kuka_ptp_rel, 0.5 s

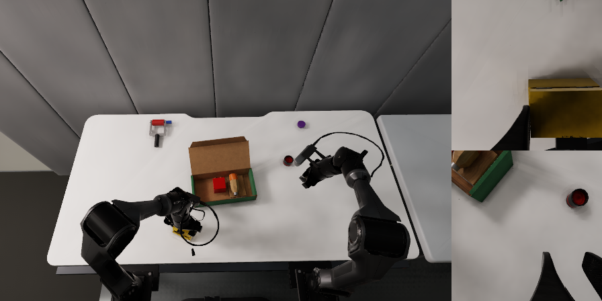R joints -10 96 -62 18 50 -66, 346 -288 151, 24 24 -94, 72 -69 0, 38. L joints -38 100 -44 4 42 -18, 183 149 43, -12 6 -99, -41 -91 -1, 69. Camera -46 5 1025, 49 -1 -87, 0 -100 1

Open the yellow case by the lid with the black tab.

R: GRIP(37.4)
L: PTP_REL {A1 0.16, A2 0.74, A3 -0.96, A4 0.19, A5 1.17, A6 -0.32}
L: GRIP(79.1)
